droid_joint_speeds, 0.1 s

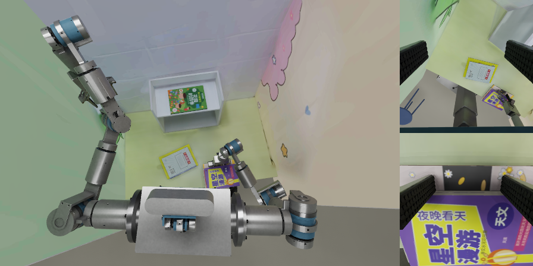R joints 115 -88 -122 -88 15 108 23, 283 -148 16, 0 1 -100, 18 -98 -1, 80. L joints -16 106 45 50 -111 137 -10, 462 389 557, 0 2 -100, 66 -75 -2, 91. Camera 55 -48 1349, 32 2 -95, 4 -100 -1

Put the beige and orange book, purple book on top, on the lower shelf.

[-0.16, 0.07, -0.03, -0.23, -0.01, 0.05, 0.05, 0.14, 0.00, 0.00, 0.00, 0.00, 0.00, 0.00, 0.00, 0.03]
